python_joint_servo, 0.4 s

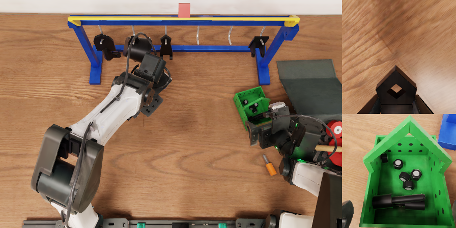R joints -12 87 16 31 -27 -18, 323 -252 60, 77 26 -58, 32 -95 -1, 95. L joints -25 107 74 -39 -10 19, 383 114 83, 33 5 -94, -62 -74 -25, 28. Camera 42 35 898, 34 -1 -94, 0 -100 0
right.servo_j([-0.210, 1.514, 0.285, 0.544, -0.465, -0.319])
right.gripper.move(0.095)
left.servo_j([-0.439, 1.867, 1.286, -0.686, -0.183, 0.334])
left.gripper.move(0.028)

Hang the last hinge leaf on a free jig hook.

right.servo_j([-0.209, 1.515, 0.286, 0.560, -0.448, -0.304])
right.gripper.move(0.096)
left.servo_j([-0.703, 1.789, 1.222, -0.268, -0.604, -0.091])
left.gripper.move(0.000)
